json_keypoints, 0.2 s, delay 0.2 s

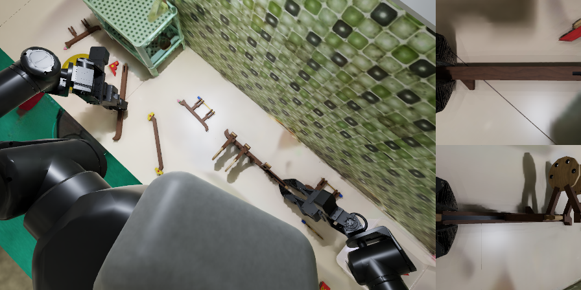R 308 -145 13, -1 71 -71, 100 0 -1, 16. L 114 489 15, -1 0 -100, 64 -77 -1, 16. Camera 160 37 851, 11 10 -99, 67 -74 0
{"right": {"points": [309.2, -230.2, 97.8, 290.4, -145.3, 13.2, 326.3, -145.2, 12.9]}, "left": {"points": [115.2, 488.9, 135.1, 125.3, 475.2, 15.0, 102.4, 502.8, 15.2]}}

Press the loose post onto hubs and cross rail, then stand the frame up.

{"right": {"points": [309.4, -230.3, 97.7, 298.3, -145.3, 13.1, 318.3, -145.2, 12.9]}, "left": {"points": [100.8, 478.6, 196.7, 112.5, 470.6, 77.1, 100.7, 486.8, 76.6]}}
